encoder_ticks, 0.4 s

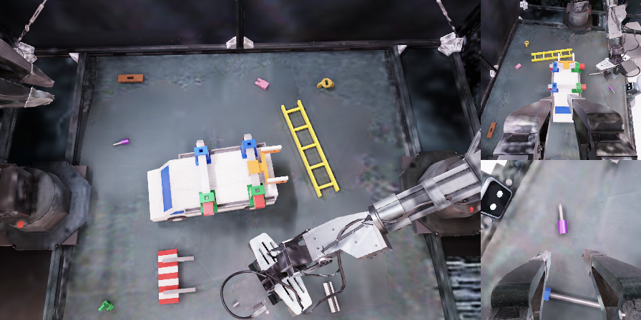R joints 20 15 17 13 28 -19, -195 -16 67, -28 42 -86, 86 50 -4, 31. L joints 5 -41 -1 2 83 -2, 30 244 473, 9 -75 -66, -99 -13 1, 15. Camera -188 29 822, 34 -2 -94, -3 -100 1
2275,2221,2238,2195,2366,1834,31,2110,1577,2032,2065,2997,2020,15

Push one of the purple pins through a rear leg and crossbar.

2282,2237,2229,2182,2356,1820,31,2110,1577,2032,2065,2997,2020,15
